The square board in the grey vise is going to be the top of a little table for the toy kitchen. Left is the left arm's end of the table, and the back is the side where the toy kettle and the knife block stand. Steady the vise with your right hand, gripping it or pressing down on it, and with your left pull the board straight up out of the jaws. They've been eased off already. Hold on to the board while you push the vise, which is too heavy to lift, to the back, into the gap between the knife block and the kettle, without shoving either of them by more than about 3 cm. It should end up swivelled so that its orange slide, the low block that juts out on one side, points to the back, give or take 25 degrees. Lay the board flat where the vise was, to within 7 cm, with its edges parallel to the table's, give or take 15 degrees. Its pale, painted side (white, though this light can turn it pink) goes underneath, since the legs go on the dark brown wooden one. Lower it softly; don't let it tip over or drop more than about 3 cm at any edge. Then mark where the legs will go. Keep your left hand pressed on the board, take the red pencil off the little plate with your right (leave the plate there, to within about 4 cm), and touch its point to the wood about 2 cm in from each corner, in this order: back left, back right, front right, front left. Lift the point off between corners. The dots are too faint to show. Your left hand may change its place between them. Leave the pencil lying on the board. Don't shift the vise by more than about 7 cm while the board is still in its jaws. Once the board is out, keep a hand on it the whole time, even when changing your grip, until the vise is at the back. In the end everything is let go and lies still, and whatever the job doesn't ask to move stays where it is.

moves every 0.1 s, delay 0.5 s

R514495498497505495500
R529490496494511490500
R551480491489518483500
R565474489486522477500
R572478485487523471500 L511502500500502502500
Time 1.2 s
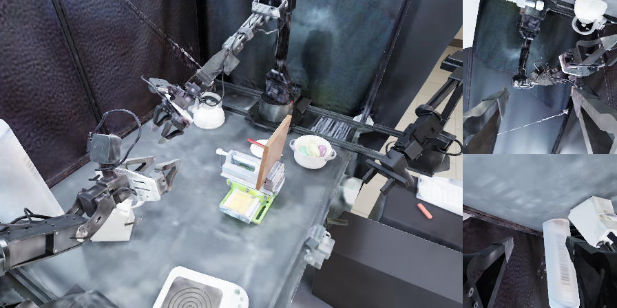C541 R445631414433562460546493411062 L466608366546513588412524542064

R572482482488523467500 L522503500500504503500
R571491477493523463500 L542503500500507505500
R571497472497522460500 L554500501501508506500
R571505468503521458491 L559500501502507508500
R571510467508519456491 L560500501502505508500
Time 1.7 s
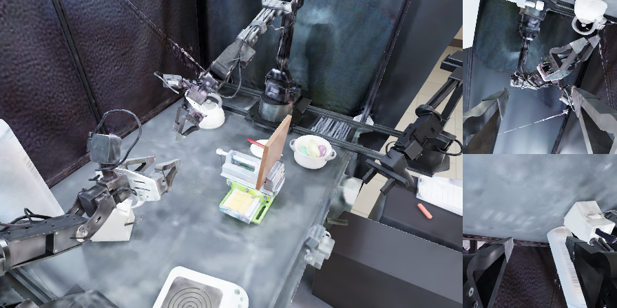C541 R463627412441574467520473406062 L466609366546513588412523542064

R561515471510515461489 L559499502502502508495
R551519476510511466493 L559499502501501509495
R530524485506506481492 L559499501501499509494
R513527492502503492495 L559499501500498509500
R503521495 L551498499500498506495
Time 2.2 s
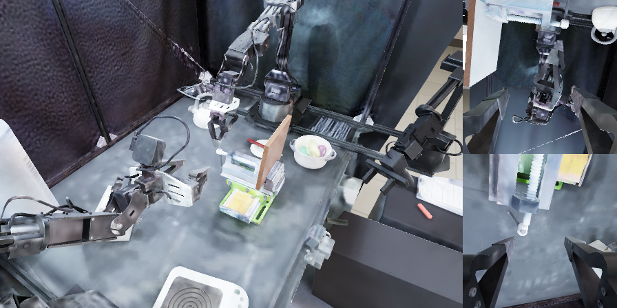C541 R492627402478594475473469409059 L482613366551519584414513549064

R501517499 L541496499500498504500
R501509500 L524493500
R501506501 L513491499
R501506502 L506490499500500497500
R500507502 L505489498
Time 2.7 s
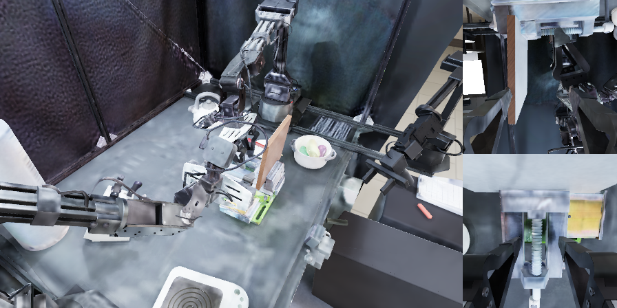C541 R511638393517598487451497413044 L509617367547529583414494551059

R500507502 L505488498501501497500
R500506501 L506488498502501497500
R501507502 L505490498
R501506502 L502491499
R501506502 L501494500
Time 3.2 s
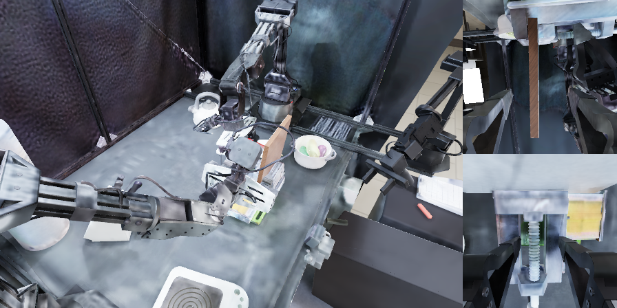C541 R511640393517598485450495413044 L516619368544532584413491549057

R501507502 L499497500
R501506502
R501506502
R500506502
R501506502
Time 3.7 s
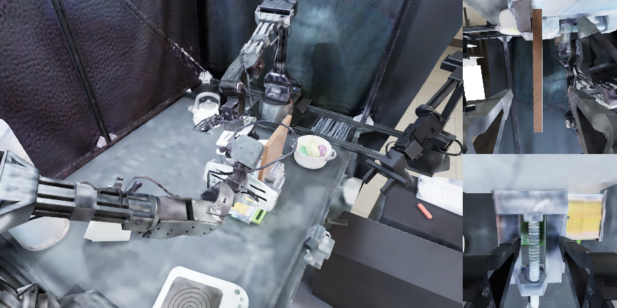C541 R511640393517598485450495413044 L517617367545530584413491549057

R501506502
R500501502 L504503508
R499497502 L509506515
R499497502501499500484 L513512528500500501495
R499498502501500500484 L514516537499499502495
R499498500500500500477 L511514533499499502490
R499498500500500500484 L508511524500499501492
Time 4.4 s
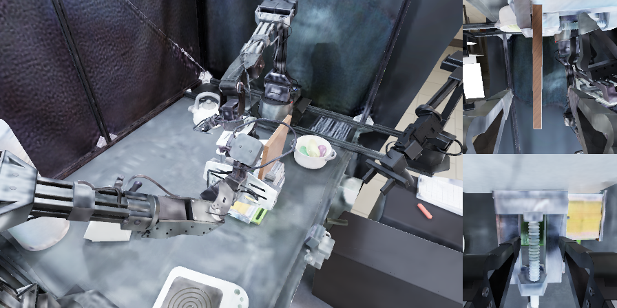C541 R511640393517598485450495413044 L518616367545529584413492549057

R499498500500500500478 L504506514500500500492
R498498500500500500485 L501504507500500500495
R497497498499500501490 L499503505
R498498498499500501490 L499503504
R499498498499500501490 L498504504
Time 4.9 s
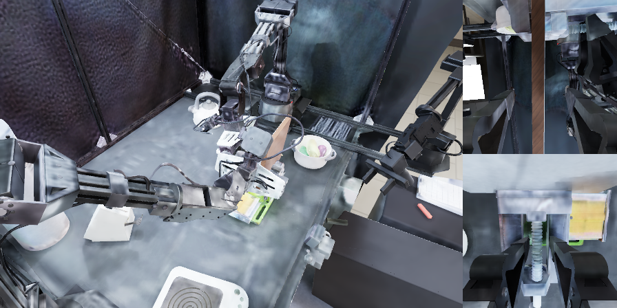C541 R511640393517598487451497413019 L523619378545529584413492549049

R498498498 L498504504
R499498498 L498502504499499501483
R498498498 L500501503500499500483
R498498498 L500501500500500500490
R498498498
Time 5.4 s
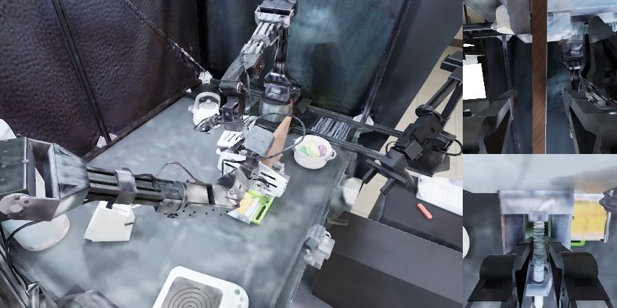C541 R512640394518598488451498413011 L524620379546529584414492550045

R498498498
R499499499
R499499499 L499501500500499500484
R499499499 L499500500500500500484
R499499499 L499500500500500501490
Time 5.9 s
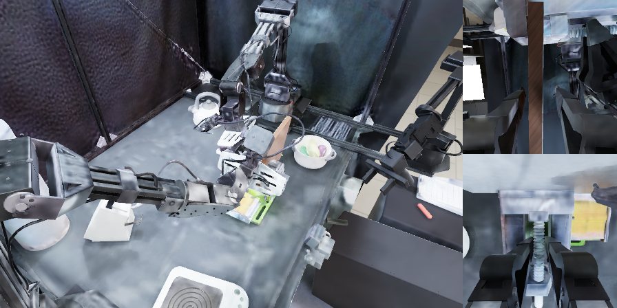C541 R512640394518598488451498413011 L524621380545529584414492550029

R499498498
R498498499
R499499499
R499498498
R499498498 L501492499500500500486
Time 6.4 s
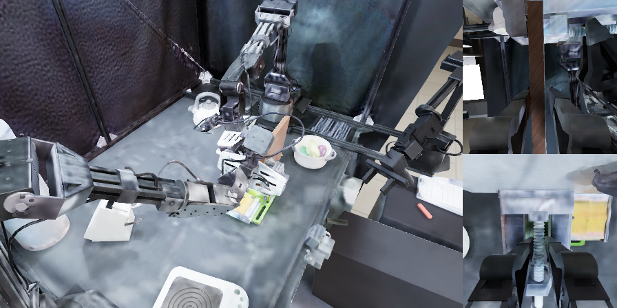C541 R512640394518598488451498413011 L524621380545529584413492549015

R499499499 L501485499500500500486
R499499499 L500473500500500499490
R499499499 L500461501501500498490
R499498498 L497456494501501497490
R499498498 L494458488501503497490
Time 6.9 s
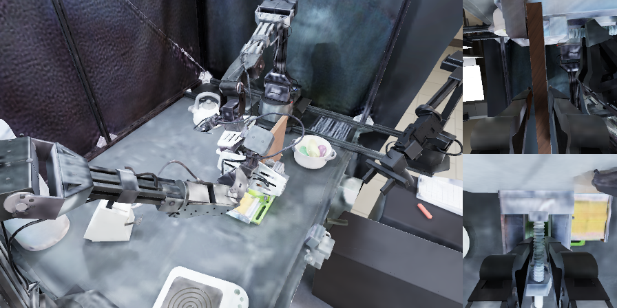C541 R512640394518598488451498413011 L524621380545530584413491549013

R499499499 L487469472501508497490
R499498498 L482480457500514497490
R499498498 L480493455497511492490
R499499499 L482499459493506486490
R499499499 L483505464489502479490
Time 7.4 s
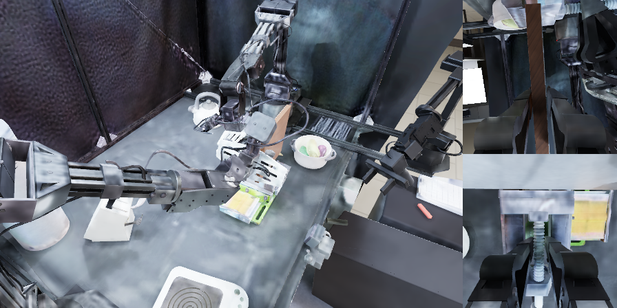C541 R512640394518598488451498413011 L523612379545531583414490550011

R499498498 L483509467486501475490
R498499499 L483514469484501474490
R499499499 L483516471483501475490
R499498498 L485517474481501476490
R499499499 L487516476480502475490
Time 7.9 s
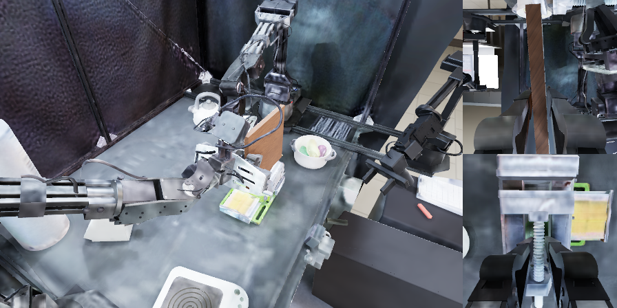C541 R512640394518598488451498413011 L515605364558528576420506559011

R498498498 L487515479478502476490
R499498498 L486516481477502477490
L485516482475501478490
R499499499 L486517481474502479490
R499498498 L486516481472501479490
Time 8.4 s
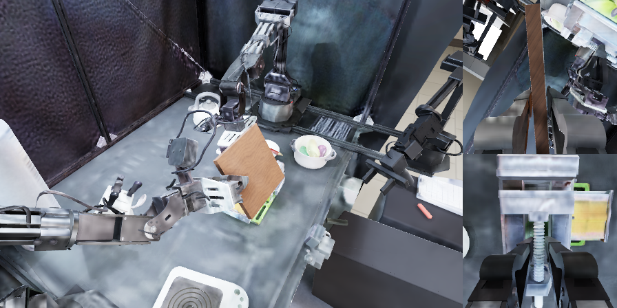C541 R512640394518598488451498413011 L508610352567523570431552550011

R499498498 L486518481471501480490
R498498499 L488515484475501485490
R499499499 L490514487480501489490
R499499498 L494510492489501495490
R499499499 L497507496496501499490
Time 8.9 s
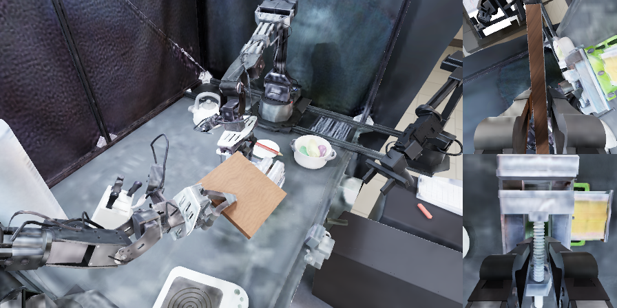C541 R512640394518598488451498413011 L502616342578521559465592514011

R499499499 L498506499
R498498498 L498505500
R498499499 L499504500
R499499499 L499504500
R499499499 L499504500
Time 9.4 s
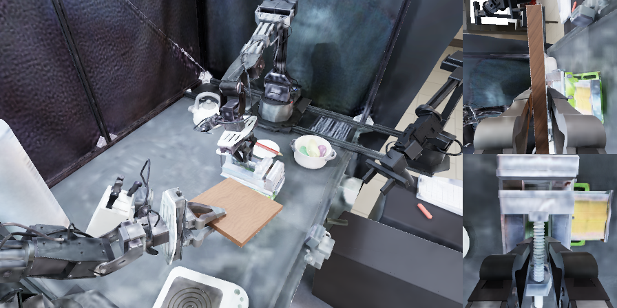C541 R512640394518598488451498413011 L498620337582522552485597483011

R499498498 L500503500
R499499499
R499498498
R498498499
R499499499
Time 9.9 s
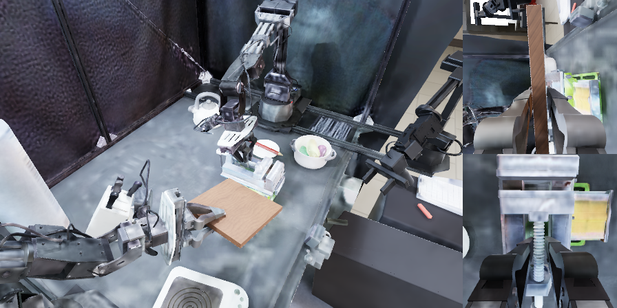C541 R512640394518598488451498413011 L498620337583522552485597483011

R498499499
R498498498
R499499498
R498498499
R498499499
R494498502500504500490
R491498506500507500490
R483498510499514500490
R476499516500521500490
R467498522499527500490
